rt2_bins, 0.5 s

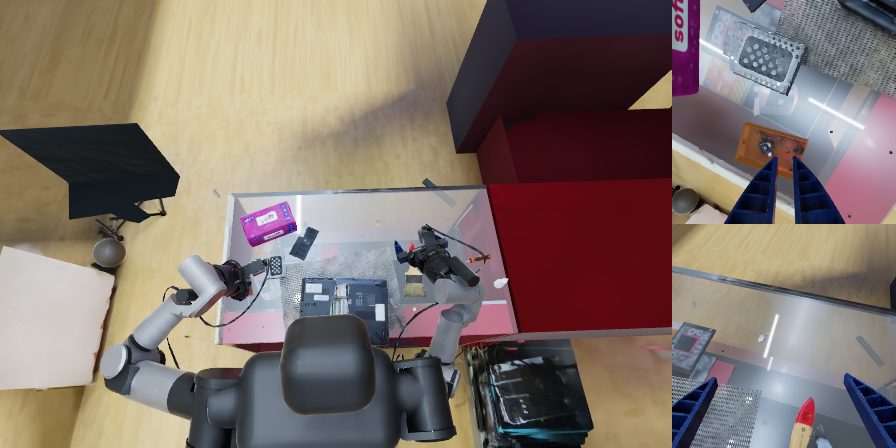R 437 -313 173, 77 23 -59, 28 -96 -1, 102. L 339 242 135, 21 -17 -96, -89 -45 -12, 12. Camera 44 -45 1287, 38 -2 -92, -6 -100 -1

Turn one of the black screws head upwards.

0 128 128 128 128 128 128 0 110 117 107 149 150 99 228
